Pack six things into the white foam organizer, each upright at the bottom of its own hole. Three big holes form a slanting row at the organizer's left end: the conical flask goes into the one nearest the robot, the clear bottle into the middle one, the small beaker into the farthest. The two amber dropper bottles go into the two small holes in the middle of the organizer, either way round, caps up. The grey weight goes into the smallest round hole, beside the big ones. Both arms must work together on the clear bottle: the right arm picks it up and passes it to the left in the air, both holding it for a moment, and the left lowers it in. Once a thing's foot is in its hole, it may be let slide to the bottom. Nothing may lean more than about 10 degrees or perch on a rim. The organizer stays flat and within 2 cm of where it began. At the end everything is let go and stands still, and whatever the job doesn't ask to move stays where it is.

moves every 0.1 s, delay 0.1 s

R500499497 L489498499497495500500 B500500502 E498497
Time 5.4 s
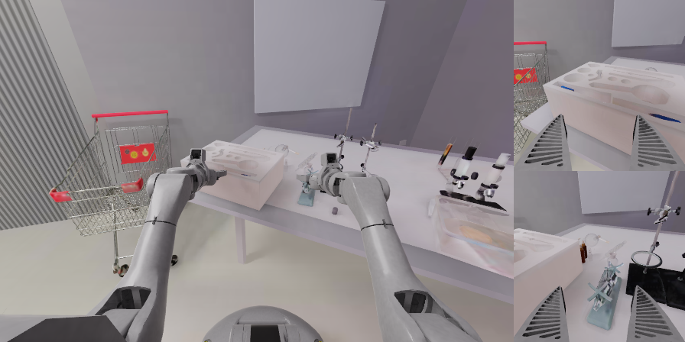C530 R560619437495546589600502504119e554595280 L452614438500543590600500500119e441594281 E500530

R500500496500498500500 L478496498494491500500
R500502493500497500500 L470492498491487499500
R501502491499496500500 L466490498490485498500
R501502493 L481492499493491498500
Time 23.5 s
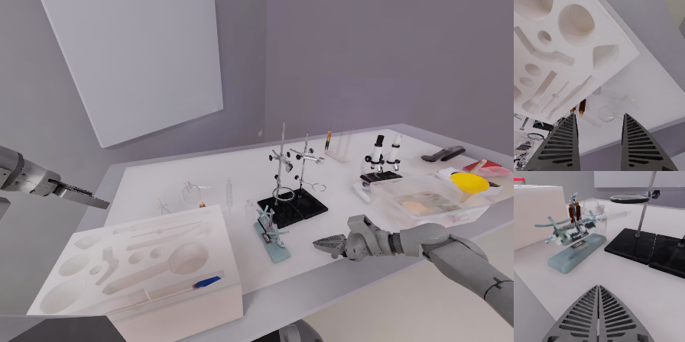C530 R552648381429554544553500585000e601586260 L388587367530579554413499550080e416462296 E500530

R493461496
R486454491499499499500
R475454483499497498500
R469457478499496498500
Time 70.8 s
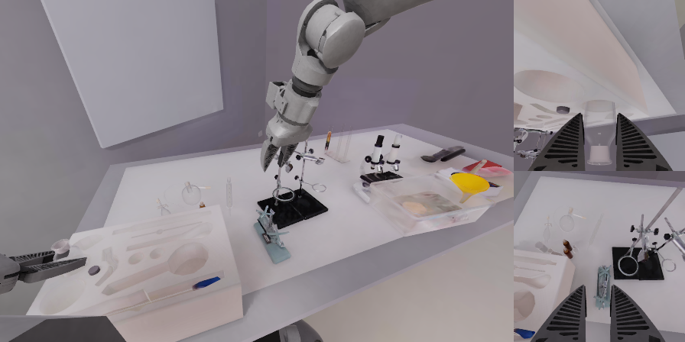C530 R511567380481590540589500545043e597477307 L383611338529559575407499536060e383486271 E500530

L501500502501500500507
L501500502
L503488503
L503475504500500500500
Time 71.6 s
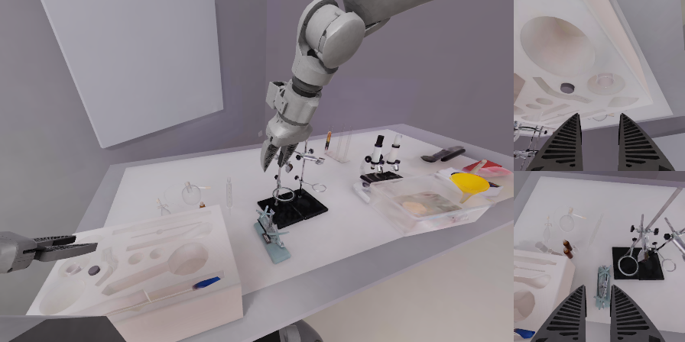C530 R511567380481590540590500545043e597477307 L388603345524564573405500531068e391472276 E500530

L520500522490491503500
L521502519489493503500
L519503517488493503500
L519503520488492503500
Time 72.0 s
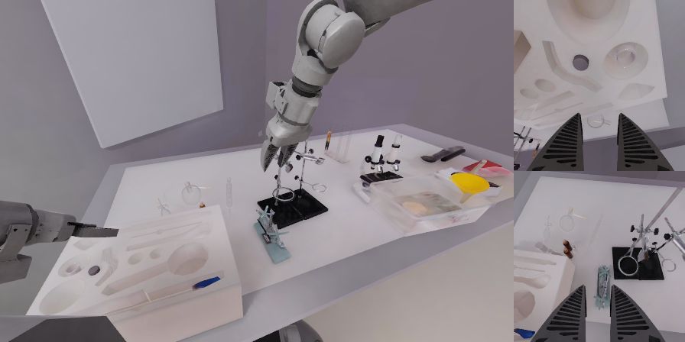C530 R511567380481590540590500545043e597477307 L396602355514574566402500520064e405460282 E500530

L519503516489493503500
L518503516489492502495e538487516
L520503520488491501495e540490518
L516503518489493502500
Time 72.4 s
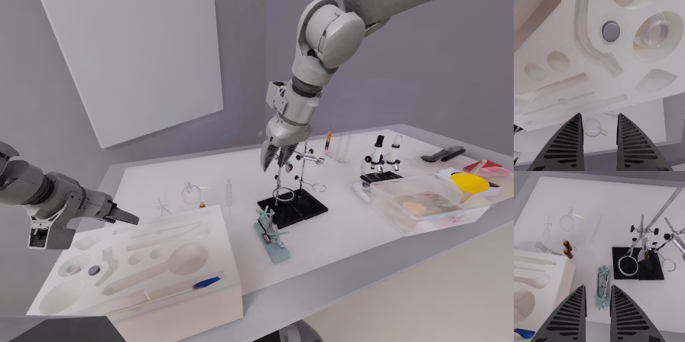C530 R511567380481590540590500545043e597477307 L406602364505583555400501509060e420453287 E500530

L515503518489493502500
L518503521488492501500
L516502520489493501500
L516503520489492501495e541513527
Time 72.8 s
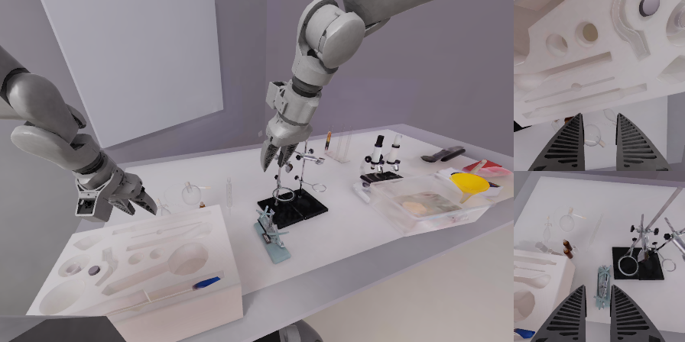C530 R511567380481590540590500545043e597477307 L414602374499590543400500498058e433453295 E500530

L519503522488491500495e548520531
L520503521489494500500
L520503521489494499500
L521503523489492499500e534539532
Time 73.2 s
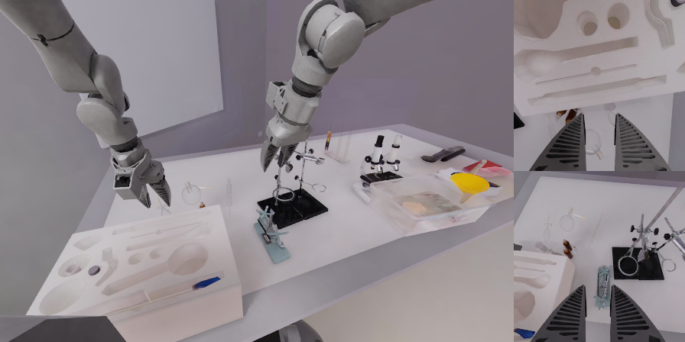C529 R511567380481590540590500545043e597477307 L422602383496596529401500486053e447460305 E500530

L520504521490493499500e535544532
L519513519490495499495
L520520519489493498495
L518524517490493498500e503575533
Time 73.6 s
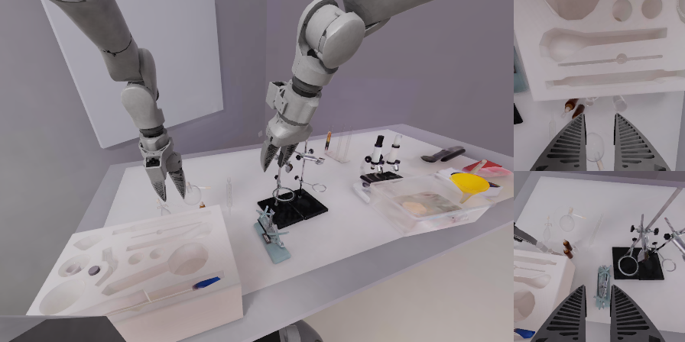C529 R511567380481590540589500545043e597477307 L431604393497599515403501476049e456477317 E500530

L511529509493496499500e504566523
L509532503495500500500
L504528500497499500500
L500522500
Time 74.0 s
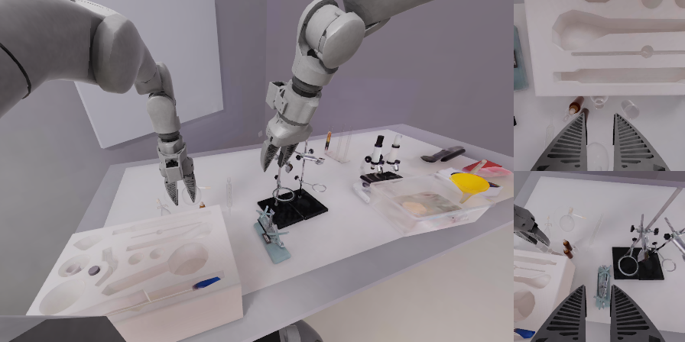C529 R511567380481590540589500545043e597477307 L436614397498600507404500470048e457499325 E500530

L500516501498499500500e496527504
L499509503e497523503
L499510498
L499509498
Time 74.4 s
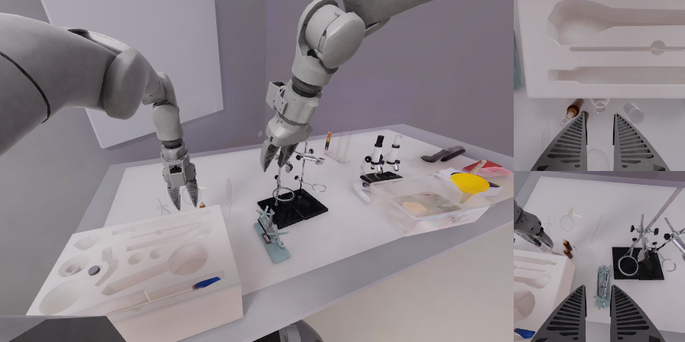C529 R511567380481590540590500545043e597477307 L436619398498600505405500469048e456507327 E500530

L499508499
L499507501
L499507501
L499507502
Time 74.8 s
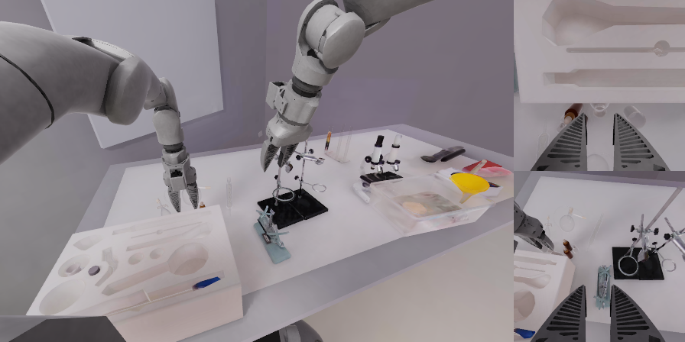C529 R511567380481590540590500545043e597477307 L437622397498600505405500470048e455509327 E500530

L498506501
L497504501
L497501501
L498500501
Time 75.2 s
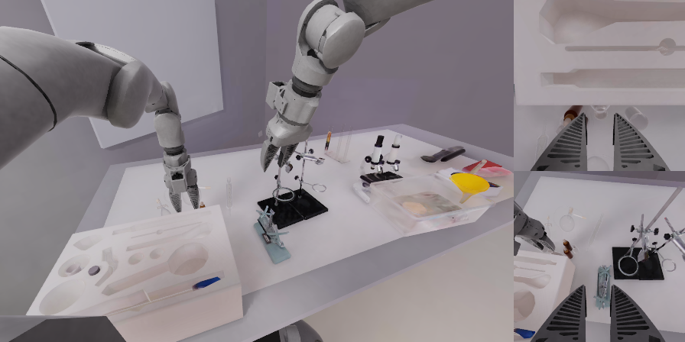C529 R511567380481590540590500545043e597477307 L437624397498600505405500470048e456510327 E500530

L497500501
L497499502
L498499502
L498500501
L498500501
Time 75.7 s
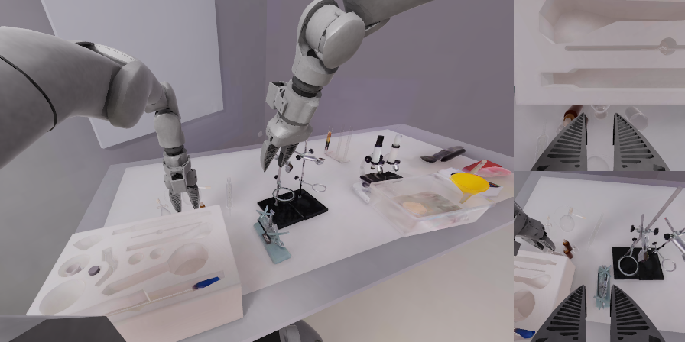C529 R511567380481590540590500545043e597477307 L437624397498600505405500469048e456510327 E500530

hold
hold
hold
hold
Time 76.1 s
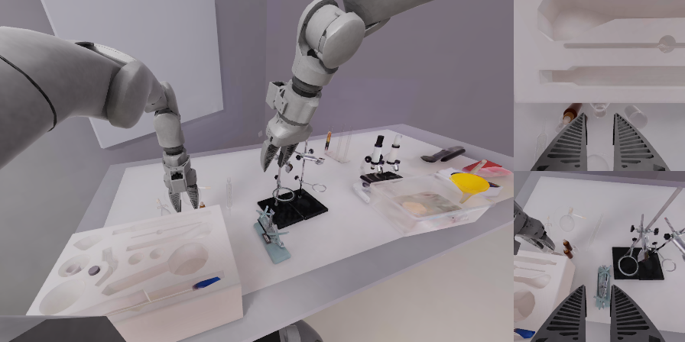C529 R511567380481590540590500545043e597477307 L436624398498600505405500469048e455511327 E500530

L500508499
L501516499
L501522501
L501523502
L502519501
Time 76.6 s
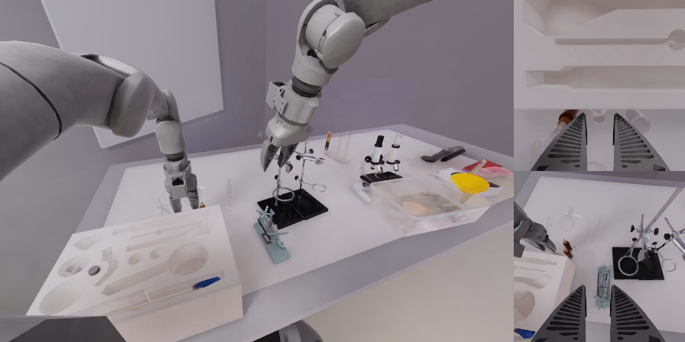C529 R511567380481590540590500545043e597477307 L435630398497600505405499469048e455515327 E500530

L503513501
L503506501500500499495
L503503501500500499495
L504501499500500499490
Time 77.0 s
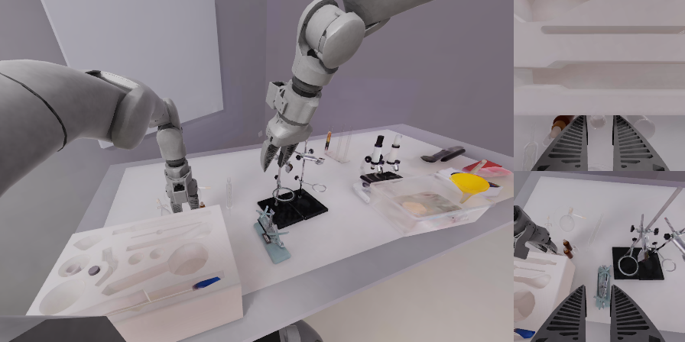C529 R511567380481590540590500545043e597477307 L435634398497600505405499469044e454519328 E500530

L504500499500500499490
L502499501501500500490
L501499502501500500490
L501499502500500500490e501504500
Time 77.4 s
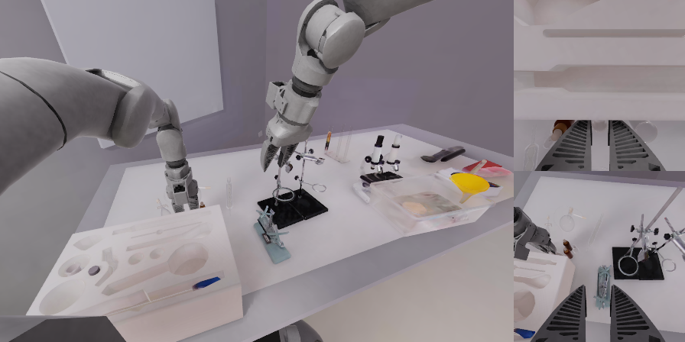C529 R511567380481590540590500545043e597477307 L436635397498600505405500469029e454519327 E500530

L500499501500500500490e500505500
L500502496499500500495
L504501498500500500495
L501489503500500500495
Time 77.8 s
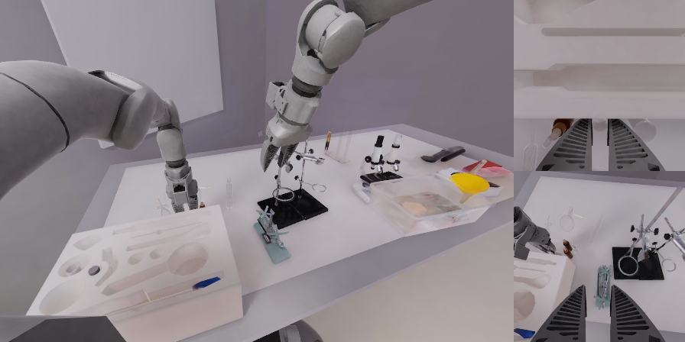C529 R511567380481590540590500545043e597477307 L436635397498600505405499469027e454519327 E500530

L499477507500500500505
L499463504
L499454501e500472500
L501445501e501466499
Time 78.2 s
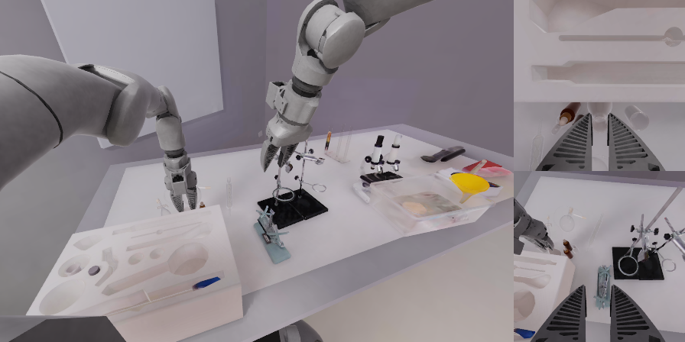C529 R511567380481590540590500545043e597477307 L436624399498600504405499469027e452516328 E500530

L498442500
L498441500
L499441501
L496443495501502500500
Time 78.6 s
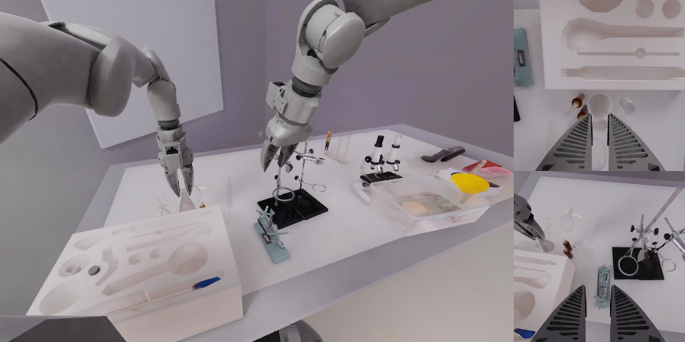C529 R511567380481590540590500545043e597477307 L436602399498600504405499469027e451504327 E500530

L492444489501504500500
L486453475500507499500
L479462464500510499500
L481477461500511498500e502437467
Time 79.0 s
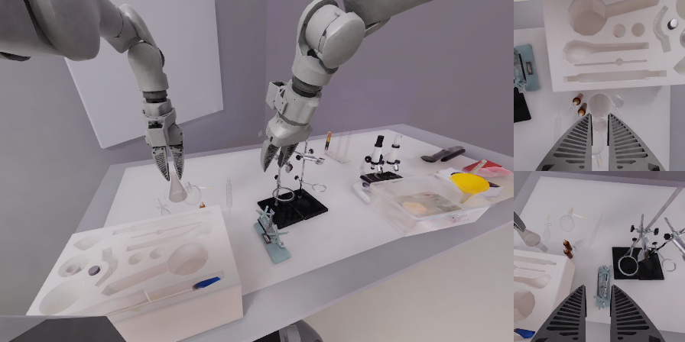C529 R511567380481590540590500545043e597477307 L431584392497600504403498477027e448484321 E500530

L484486463501511498500e502445467
L484492464501510499500e498453467
L484496466501509499500
L483500468501508499500
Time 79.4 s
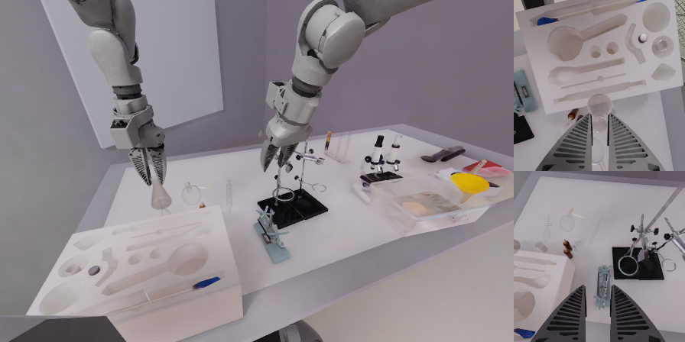C529 R511567380481590540590500545043e597477307 L424581378498600505400499492027e448465310 E500530

L485502468501508499500e493475475
L492500481500505499500e505487487
L489500480500505500500
L483502473500507500500
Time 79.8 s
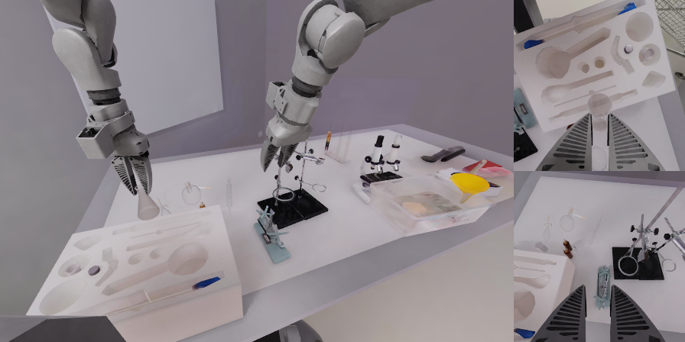C529 R511567380481590540590500545043e597477307 L419581368499600505400499503027e445456301 E500530

L481503466500508499500e498483479
L482503466500508499500e505485481
L482503467501509500500
L482503467501508499500
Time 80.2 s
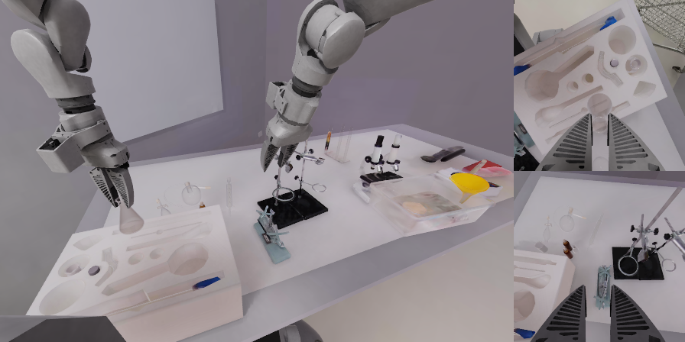C529 R511567380481590540590500545043e597477307 L411583355500600505401499517027e443450294 E500530

L484503466500508498500e498489482
L484503466500508499500e503491485
L482502467500509500500
L482502466500508499500
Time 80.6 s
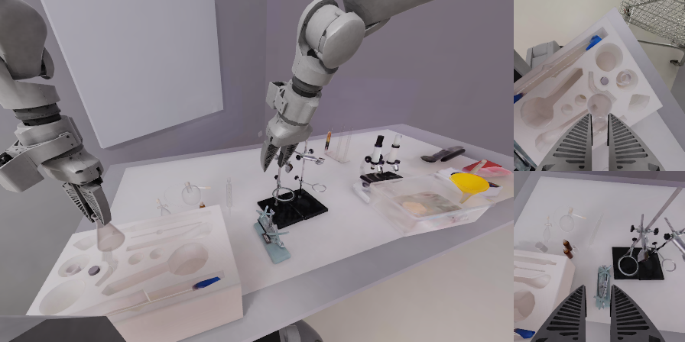C529 R511567380481590540590500545043e597477307 L404584342501600505405499531027e440446286 E500530

L484503466500507499500
L485504467500507499500e492493482
L486504468501507499500e494494483
L486503470500507499500
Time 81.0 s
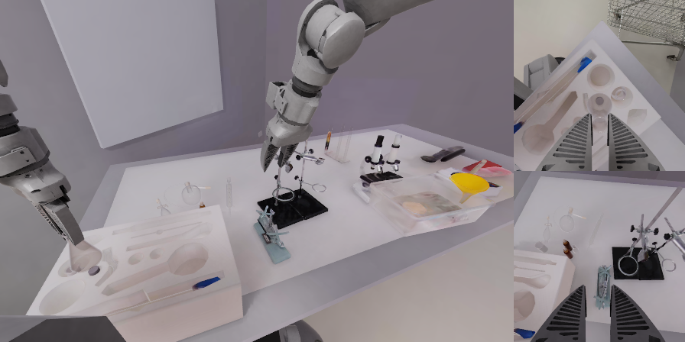C529 R511567380481590540590500545043e597477307 L397586330501600505410499543027e435443278 E500530

L492501480500504499500
L493503483500503499500
L492505482500503499500
L493505483
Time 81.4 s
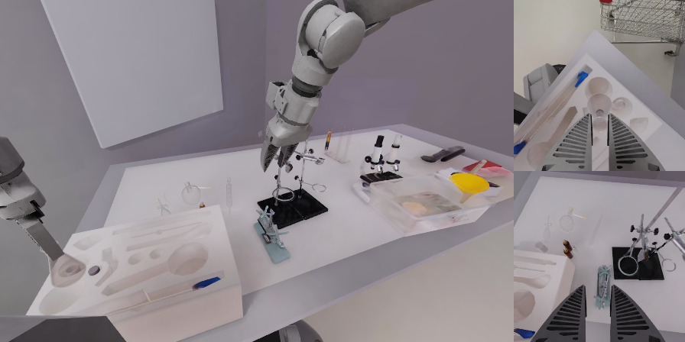C529 R511567380481590540590500545043e597477307 L393587322501600505414499551027e433441273 E500530

L495504487500501499500
L496506491
L497508493
L497508493
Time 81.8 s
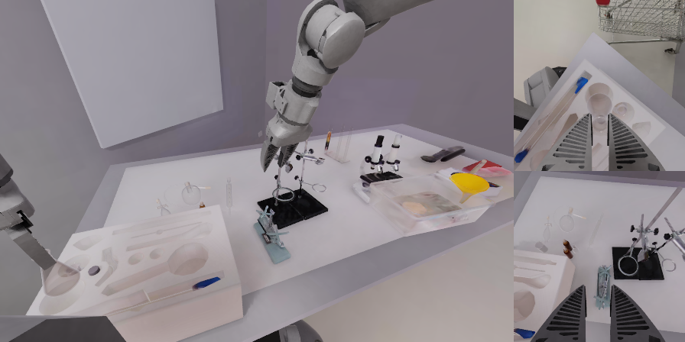C529 R511567380481590540590500545043e597477307 L392589319502600505415499553027e430441272 E500530

L497508493e500502506
L497508493e500502507
L497507493499499500500
L498505493
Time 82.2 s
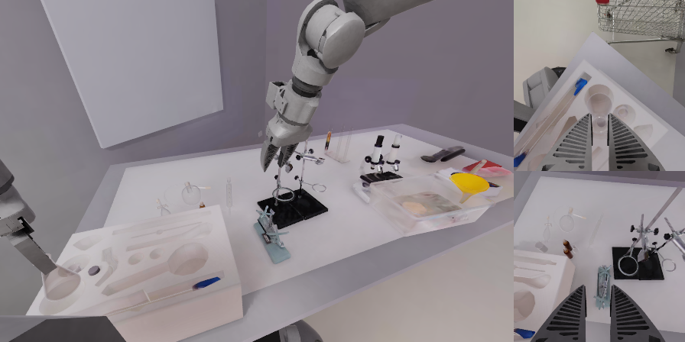C529 R511567380481590540590500545043e597477307 L391592318502600505416499554027e429442273 E500530

L498503493
L497502494
L497501495
L497501495
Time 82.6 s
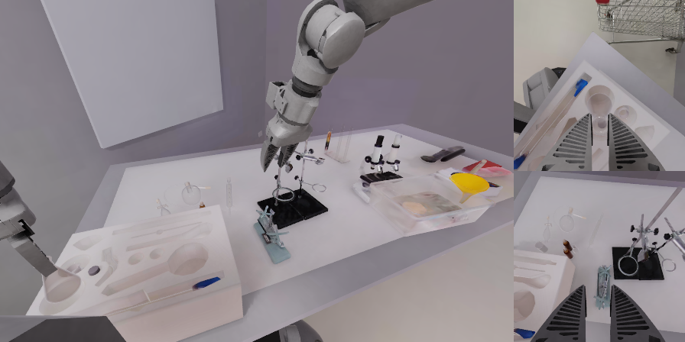C529 R511567380481590540590500545043e597477307 L391592318502600505416499554027e429442274 E500530

L499501497
L500500498
hold
hold
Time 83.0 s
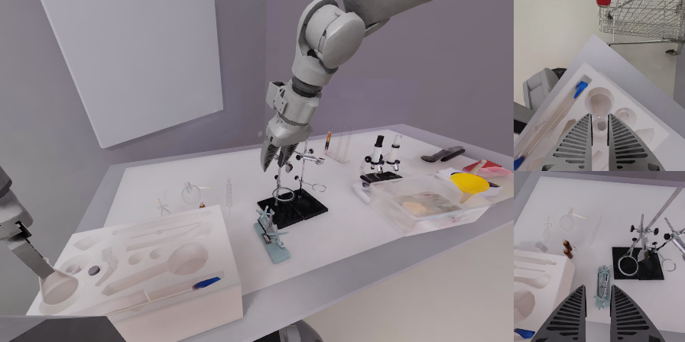C529 R511567380481590540590500545043e597477307 L391593317502600505415499553027e429443274 E500530

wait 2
L499505499
L497509498500500499500
L498514498
L498516500
L499525500
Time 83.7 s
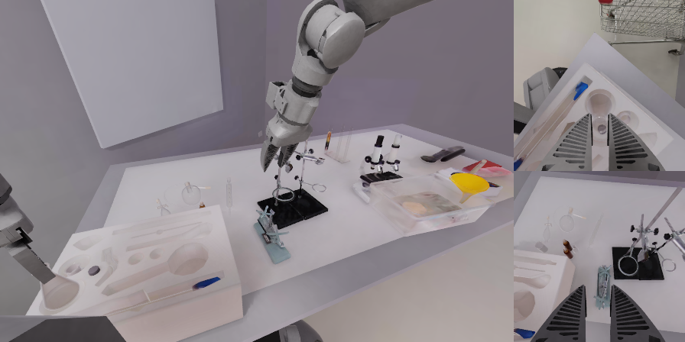C529 R511567380481590540590500545043e597477307 L390596316503600505415500552027e426444276 E500530

L499534500
L500524499
L501524499e494513519
L499531501e493517525
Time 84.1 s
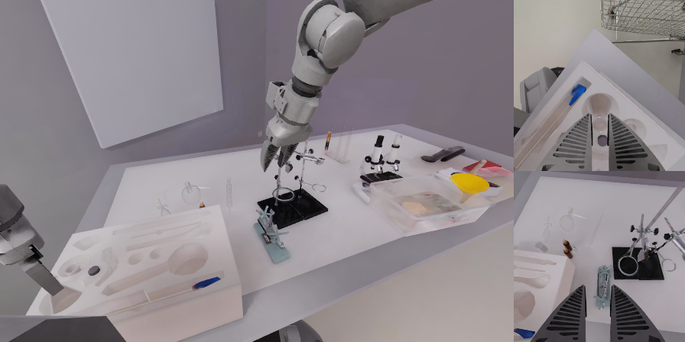C529 R511567380481590540590500545043e597477307 L390606316503600505415500552027e421449281 E500530

L500525499
L500521498
L499523501
L501516501500501500514
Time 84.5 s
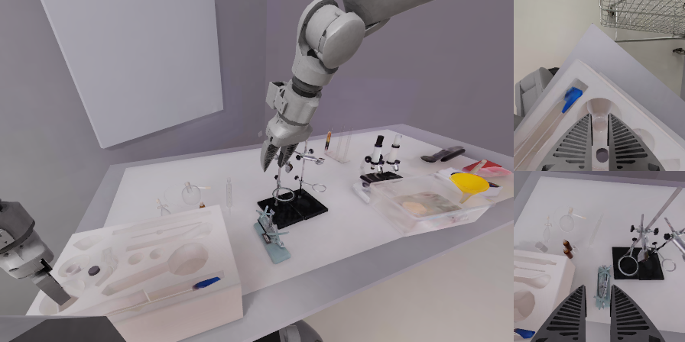C529 R511567380481590540590500545043e597477307 L390616316503600505415500552027e419454288 E500530

L502506501500501500512
L500501502501501500508
hold
L500488501
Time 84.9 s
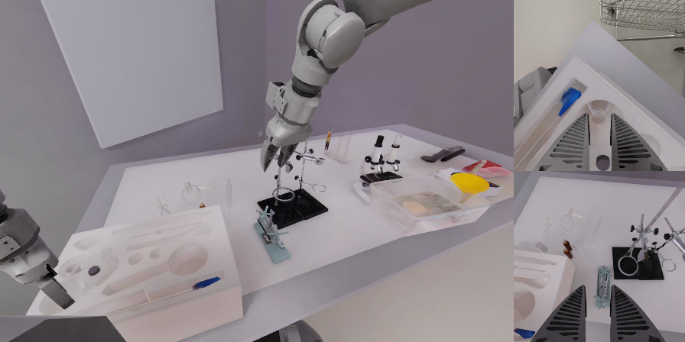C529 R511567380481590540590500545043e597477307 L390619316503600505415500553038e418455289 E500530

L500476501
L498459500e527477484
L497448500e535474480
L501453520501495501500
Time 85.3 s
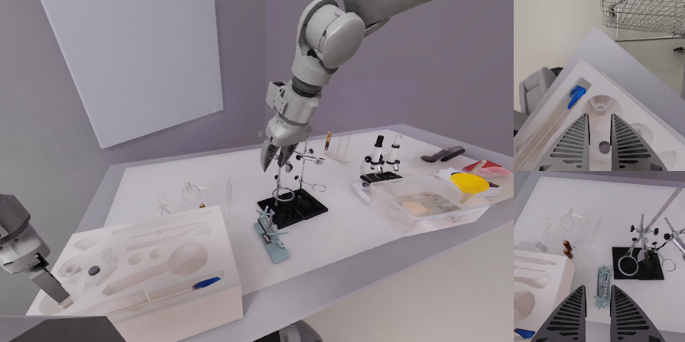C529 R511567380481590540590500545043e597477307 L391608316504600504415501553038e424450286 E500530

L505463537502490501500
L505480539501489501508
L504493535500489501508
L505500533500489500505e517512526
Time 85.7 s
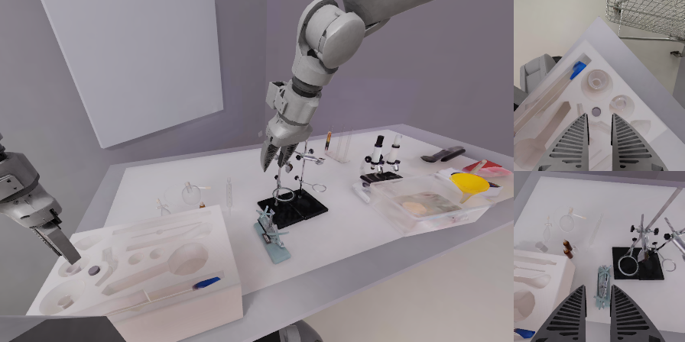C529 R511567380481590540590500545043e597477307 L394596330504600508409500541042e434447286 E500530

L502501520499493500500e514510519
L502502520499494501505
L506501529500491501505
L507501534500490501500
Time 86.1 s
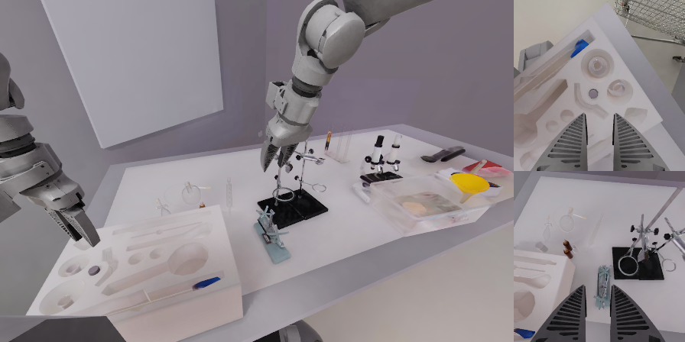C529 R511567380481590540590500545043e597477307 L397596341503600509405501530047e439451293 E500530

L503501520500494501500
L503501521500493501505
L506500529500490500505e516517521
L507501534500490500500e519522524
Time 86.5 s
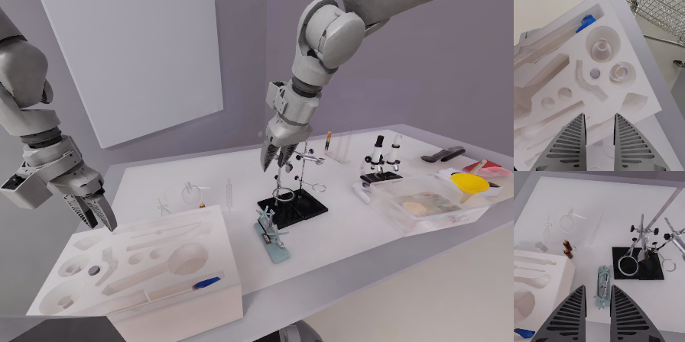C529 R511567380481590540590500545043e597477307 L399595352502599510402500518051e443455300 E500530

L503502521499494501500
L503502520499494501506
L508501529500491500506
L509501534500490500500
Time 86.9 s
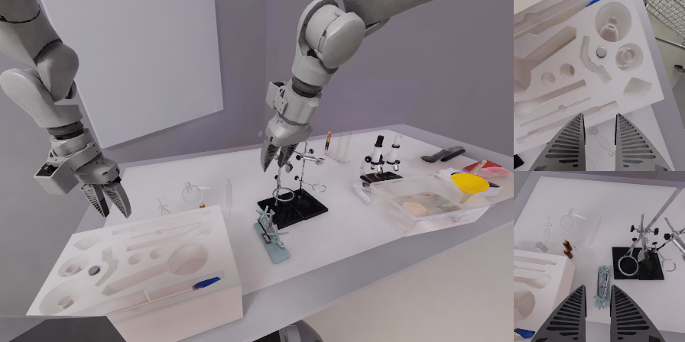C529 R511567380481590540590500545043e597477307 L402595364501599511400500506056e448462307 E500530

L505502521500493501500
L505502521500493501505e513520514
L507501528500491500505e513527518
L508502533500490501500
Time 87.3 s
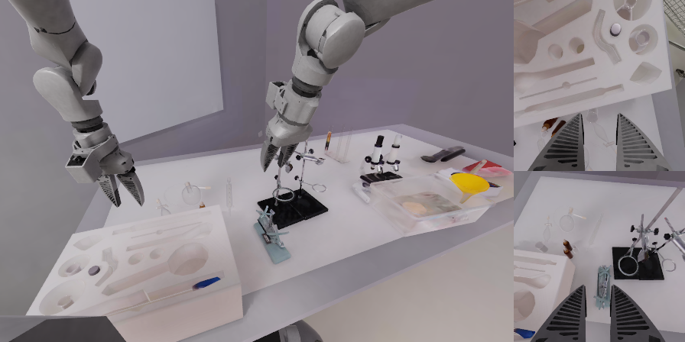C529 R511567380481590540590500545043e597477307 L405595376500599513400501494060e452469313 E500530

L505503520499493501500
L504502520499494501505
L505501528500491501505
L507502533500489501500
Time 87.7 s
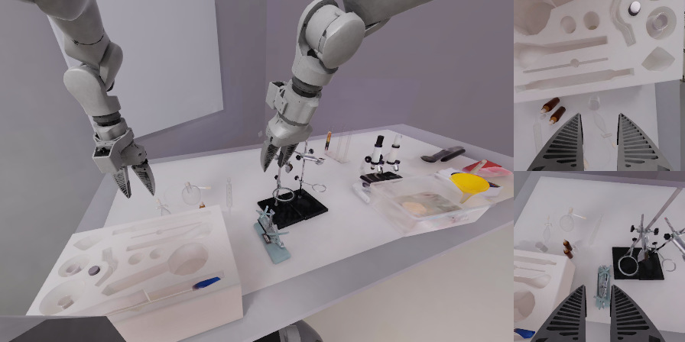C529 R511567380481590540590500545043e597477307 L407595387498599514402500482064e453480319 E500530

L504504519499493500500
L503517511499496500500
L502528513500495500500
L503531514499495501500
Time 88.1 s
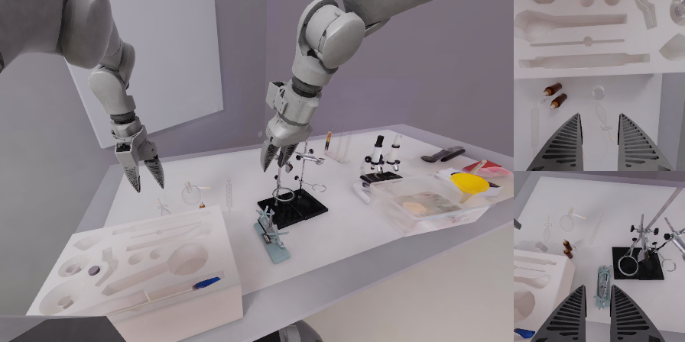C529 R511567380481590540590500545043e597477307 L410598397496599515404501473065e451492324 E500530

L500534505498497501500e495533508
L498539498
L497540497
L498527498
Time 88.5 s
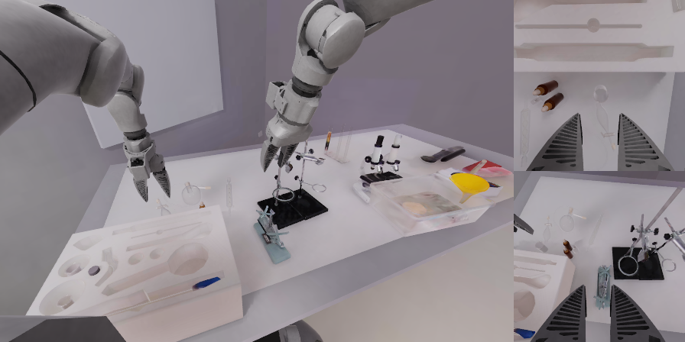C529 R511567380481590540590500545043e597477307 L411612400495599513405500469065e450504327 E500530

L500524498
L501525500
L501526499
L500522499
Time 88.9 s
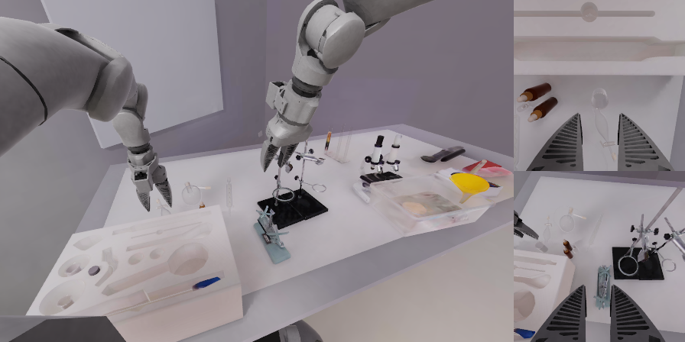C529 R511567380481590540590500545043e597477307 L410621400495599513405499469065e450509327 E500530

L501517500
L501511500
L501509500
L500508501
